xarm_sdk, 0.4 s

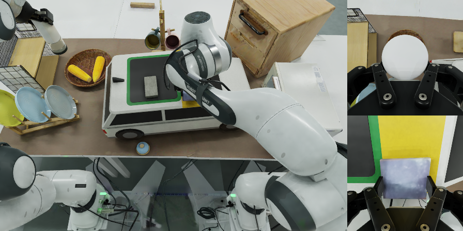R 360 -97 267, -3 0 -100, 11 -99 0, 69. L 557 472 450, 57 3 -82, 5 -100 0, 62. Camera -130 -46 979, 48 2 -88, 1 -100 -2
right.set_servo_cartesian([359.6, -96.6, 267.3, -180.0, 1.5, 6.4])
right.set_gripper_position(667)
left.set_servo_cartesian([557.2, 471.7, 449.6, -179.8, -34.7, 2.8])
left.set_gripper_position(599)

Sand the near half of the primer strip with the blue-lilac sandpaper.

right.set_servo_cartesian([355.3, -103.8, 255.2, -180.2, 0.2, 6.2])
right.set_gripper_position(285)
left.set_servo_cartesian([557.3, 471.6, 449.6, -179.8, -34.7, 2.7])
left.set_gripper_position(210)
